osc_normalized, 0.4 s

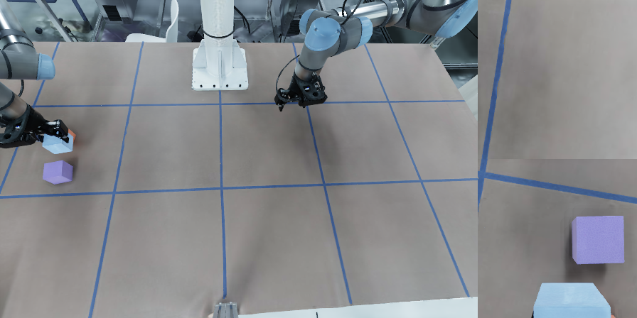R 442 -568 118, 0 0 -100, 14 -99 0, 57. L 344 264 146, 0 0 -100, 15 -99 0, 87. Camera 855 -2 821, -41 7 -91, 6 100 5

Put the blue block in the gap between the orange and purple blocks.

[0.010, -0.054, 0.000, 0.000, 0.000, 0.000, 0.62, 0.000, 0.000, 0.000, 0.000, 0.000, 0.000, -1.00]
